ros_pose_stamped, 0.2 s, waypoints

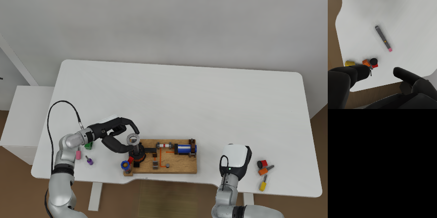R 311 -292 171, 31 -40 -87, 95 8 30, 36, tips -10 85 193, -12 139 196, -17 98 120, -37 101 116, -58 103 121. L 375 79 213, -25 -83 -49, 96 -28 -3, 47, tips -6 72 201, -4 135 206, 5 92 124, 26 97 121, 46 101 126. Camera -3 -30 1193, 45 0 -89, 0 -100 0
right_pose: {position: {x: 0.3108, y: -0.2915, z: 0.1711}, orientation: {x: 0.676, y: 0.689, z: -0.036, w: 0.257}}
right_gripper: {position: 0.0359}
right_thumb: {thumb_x: -0.0105, thumb_y: 0.0854, thumb_z: 0.1929}
right_index: {index_x: -0.0122, index_y: 0.1386, index_z: 0.1963}
right_middle: {middle_x: -0.0169, middle_y: 0.0979, middle_z: 0.1202}
right_ring: {ring_x: -0.0375, ring_y: 0.1009, ring_z: 0.1162}
right_little: {little_x: -0.0579, little_y: 0.1028, little_z: 0.1206}
left_pose: {position: {x: 0.3749, y: 0.0792, z: 0.2127}, orientation: {x: 0.686, y: 0.525, z: -0.410, w: 0.293}}
left_gripper: {position: 0.0475}
left_thumb: {thumb_x: -0.0059, thumb_y: 0.0719, thumb_z: 0.2013}
left_index: {index_x: -0.0043, index_y: 0.1345, index_z: 0.2058}
left_middle: {middle_x: 0.0052, middle_y: 0.0919, middle_z: 0.1244}
left_ring: {ring_x: 0.0255, ring_y: 0.0973, ring_z: 0.1213}
left_little: {little_x: 0.0455, little_y: 0.1006, little_z: 0.1259}

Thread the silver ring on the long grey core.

right_pose: {position: {x: 0.3107, y: -0.2916, z: 0.1712}, orientation: {x: 0.677, y: 0.689, z: -0.036, w: 0.256}}
right_gripper: {position: 0.0403}
right_thumb: {thumb_x: -0.0105, thumb_y: 0.0861, thumb_z: 0.1926}
right_index: {index_x: -0.0121, index_y: 0.1380, index_z: 0.1961}
left_pose: {position: {x: 0.3745, y: 0.0782, z: 0.2127}, orientation: {x: 0.686, y: 0.522, z: -0.415, w: 0.292}}
left_gripper: {position: 0.0000}
left_thumb: {thumb_x: -0.0059, thumb_y: 0.0718, thumb_z: 0.2013}
left_index: {index_x: -0.0043, index_y: 0.1342, index_z: 0.2057}
